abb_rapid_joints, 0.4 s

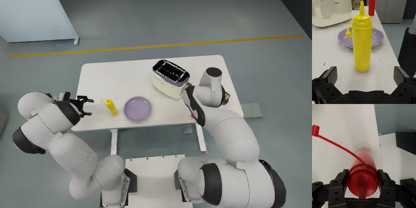R joints -5 -28 -3 -152 -2 123 48, 374 -302 138, 0 0 -100, -99 17 0, 43. L joints 29 20 13 -116 -47 78 105, 426 380 104, 0 -93 -37, -100 0 1, 85. Camera -82 -31 1036, 48 -1 -88, -5 -100 -2
T_ROB_R: MoveAbsJ [-5.4,-27.9,-2.7,-151.6,-1.6,123.3,48.0], vmax, fine, tool0;
T_ROB_R: g_MoveTo 42.7;
T_ROB_L: MoveAbsJ [29.3,19.9,13.1,-116.3,-47.2,78.2,104.9], vmax, fine, tool0;
T_ROB_L: g_MoveTo 85.0;

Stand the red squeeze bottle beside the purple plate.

T_ROB_R: MoveAbsJ [-5.4,-28.5,-2.8,-152.0,-1.6,123.3,48.0], vmax, fine, tool0;
T_ROB_R: g_MoveTo 1.9;
T_ROB_L: MoveAbsJ [29.3,19.8,13.1,-116.4,-47.2,78.2,104.9], vmax, fine, tool0;
